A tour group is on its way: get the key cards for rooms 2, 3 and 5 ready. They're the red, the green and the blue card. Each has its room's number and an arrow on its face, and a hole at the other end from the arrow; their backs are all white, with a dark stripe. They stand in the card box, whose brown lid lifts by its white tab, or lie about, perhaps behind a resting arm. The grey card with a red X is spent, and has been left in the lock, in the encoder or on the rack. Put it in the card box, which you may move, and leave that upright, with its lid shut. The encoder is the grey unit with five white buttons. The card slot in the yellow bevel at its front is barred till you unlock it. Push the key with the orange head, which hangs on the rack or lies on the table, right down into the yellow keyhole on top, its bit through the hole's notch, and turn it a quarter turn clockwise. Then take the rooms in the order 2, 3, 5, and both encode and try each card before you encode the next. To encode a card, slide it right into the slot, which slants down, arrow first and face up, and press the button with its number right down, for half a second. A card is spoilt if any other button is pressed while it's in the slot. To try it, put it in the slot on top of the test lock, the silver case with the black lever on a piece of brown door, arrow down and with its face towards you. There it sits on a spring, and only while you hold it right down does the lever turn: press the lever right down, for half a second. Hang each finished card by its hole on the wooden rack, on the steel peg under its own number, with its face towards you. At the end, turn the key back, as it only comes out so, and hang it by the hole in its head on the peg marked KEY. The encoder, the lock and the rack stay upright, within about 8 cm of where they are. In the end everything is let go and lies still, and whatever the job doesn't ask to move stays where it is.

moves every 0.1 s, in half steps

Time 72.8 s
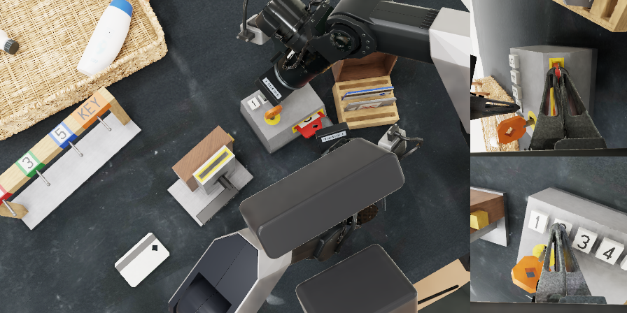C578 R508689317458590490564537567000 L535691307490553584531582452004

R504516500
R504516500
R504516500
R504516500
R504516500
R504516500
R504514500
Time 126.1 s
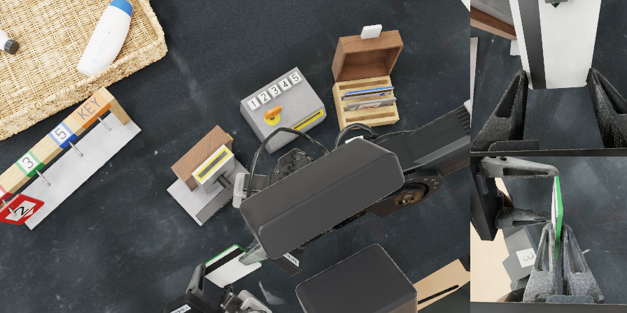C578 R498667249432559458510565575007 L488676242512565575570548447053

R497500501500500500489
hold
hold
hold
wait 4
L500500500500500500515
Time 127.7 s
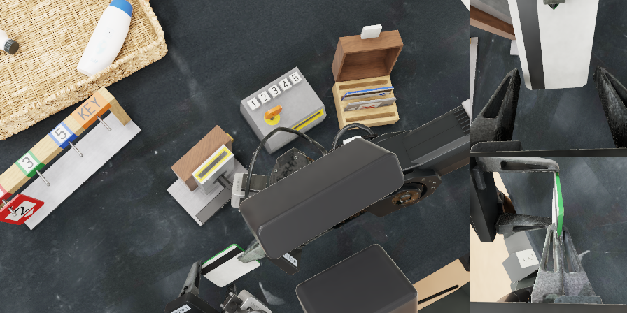C578 R498667249432560458510565575004 L488676242512565575570548447067

L498490487
R509506505510498499497 L498478476
R516510513517496498497 L494466469
R526512524527494497497 L496474482
R531516531536494497497 L499486497
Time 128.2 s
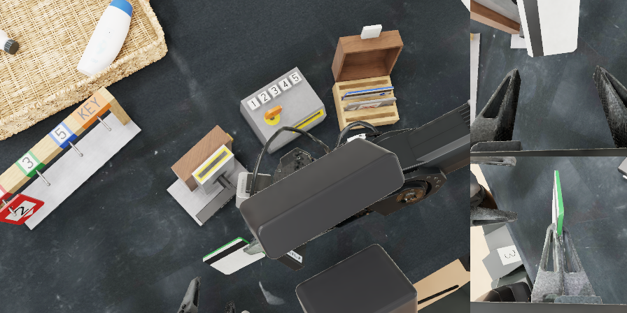C578 R501670253433566466510553584004 L488672237511566574568549446067

R534514533538492498497 L499496502
R535514531536492497497 L497496501
R534514533537492495497 L497498501
R535512531537492495497 L499496502
R534512530537492495497 L497498501
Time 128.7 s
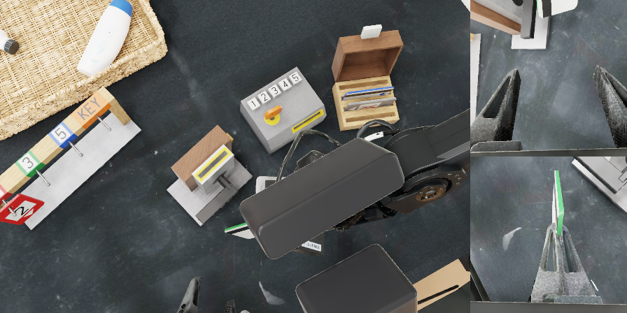C578 R508674261437577487505521598004 L488672237512565575569549446067

R535512528537492495497
R534512530535492494497
R534512530535492494497
R533510532537492495497
R533510532537492495497
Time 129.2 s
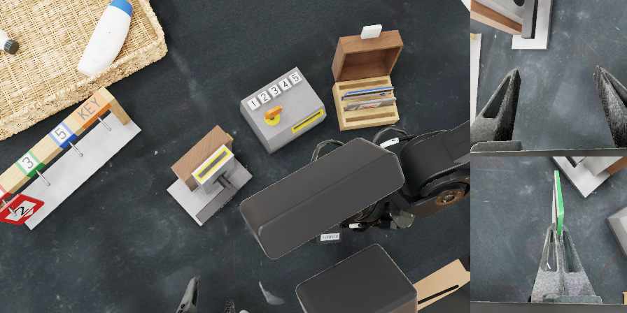C578 R516678270442581510498486599004 L488672237512565575569549447067

R533510532536492493497
R531510531536492493497
R528510532536492493497
R531510531536492493497
R533508532536492493497
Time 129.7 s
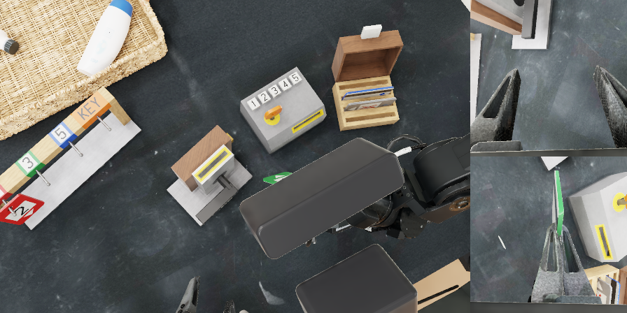C578 R523680278446577533489455588004 L488672237512565575569549447067

R533506532535494490497
R534504530535494490497
R532504529535494490497
R535504528535494490497
R532502525534496489497
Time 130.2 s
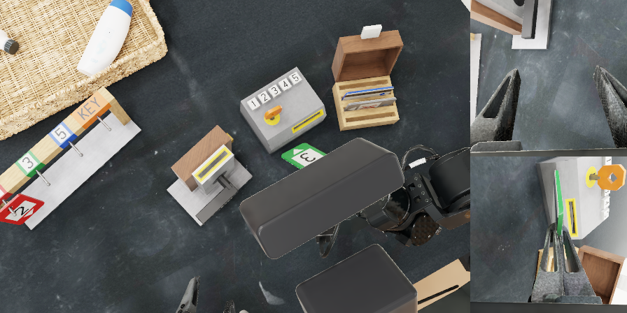C578 R531681286450568554479430568004 L488672237512565575569549447067

R523502515520498493497
R518500512515498494497
R516498516518498492497
R516500516518498492497
R516502513515498494497
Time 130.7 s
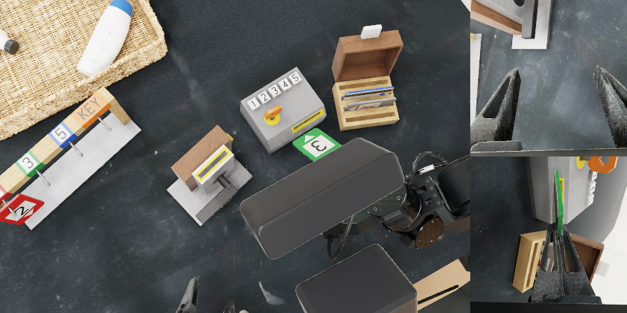C578 R535680290453561563473421556004 L488672237512565575569549447067

R511504509509500496497
R509502508507500495497
R508502511510500494497
R510502515511500492497
R509504512510500494497
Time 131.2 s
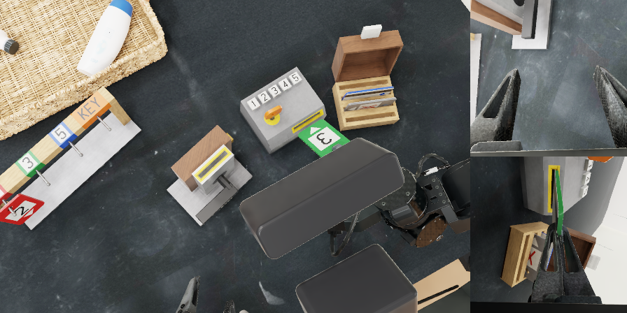C578 R537680292455557568470418549004 L488672237512565575569549447067

R506504506505500496497
R503504502
hold
hold
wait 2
R497504505
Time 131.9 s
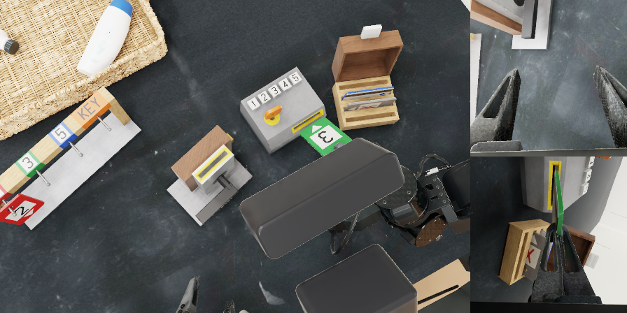C578 R537681293456557569469418548004 L488672237512565575569549447067

R495508509
R494510510
R495510509
R496510507
R496510507
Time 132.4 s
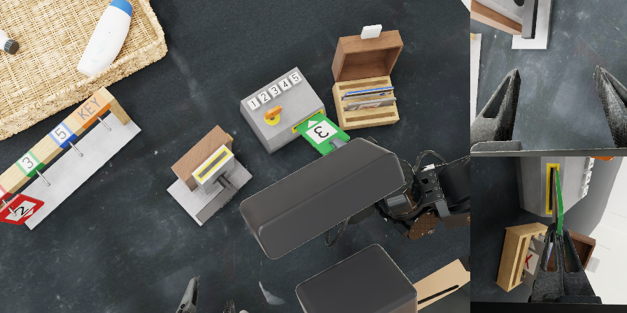C578 R536682296456557569469418548004 L488672237512565575569549447067

R498510508
R498510508
R495514509
R495516509
R499516506
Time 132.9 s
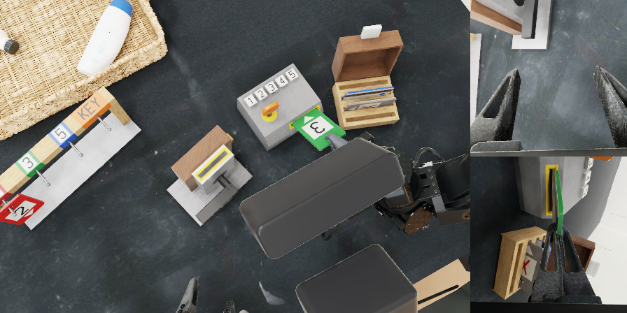C578 R534682298455556569472417548004 L488672237512565575569549447067

R502514501
R503512499
R503512499
R503514499
R504514497
R503512499
R503512499
R504512497
R504514497
R503512499
R503512499
R503512499
R508500493498498495497
R512488486498496495497
R509486489
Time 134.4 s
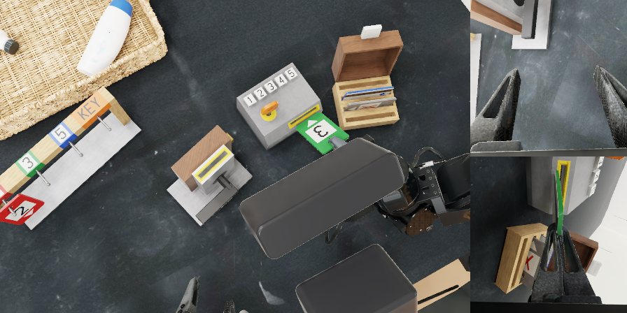C578 R536683296456558568467419548004 L488672237512565575569549447067

R499484497
R500494500
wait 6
R498504503
R499508506502498497497
R498510508
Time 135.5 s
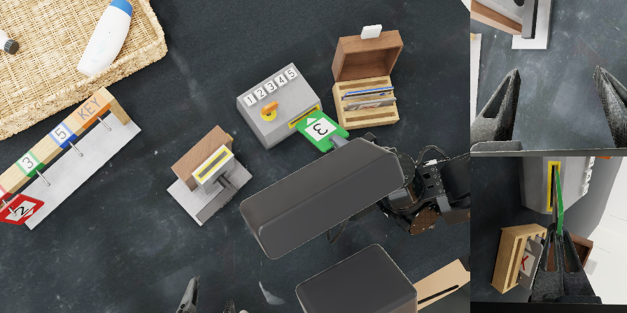C578 R535682297455557568468418548004 L488672237512565575569549447067

R496512507
R495512509
R495512509
R495512509
R496512507
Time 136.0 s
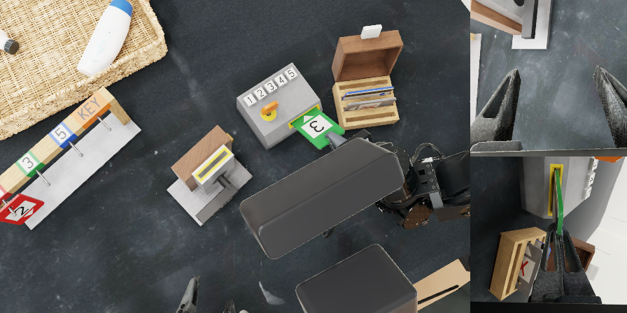C578 R534683299455558568467418548004 L488672237512565575569549447067

R495510509
R495510509
R496508507
R500506504
hold
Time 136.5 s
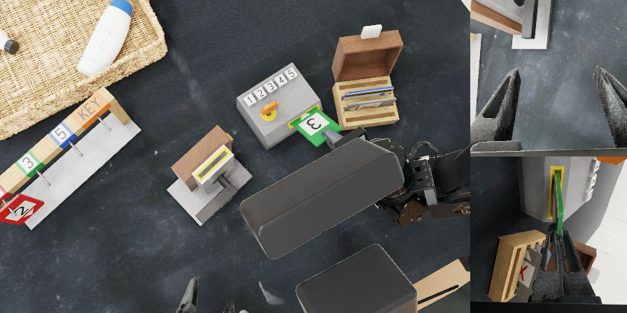C578 R533685300455558568467418548004 L488672237512565575569549447067

hold
hold
hold
R499508506501502498496
R496514511
R493516517
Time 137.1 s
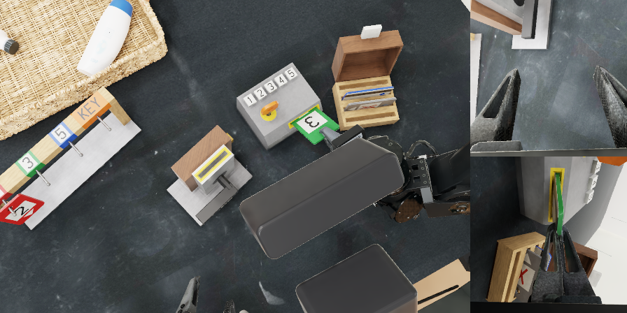C578 R533686301455557568468418548004 L488672237512565575569549447067

R492518518
R489518519
R490518517
R492514514
R493510512
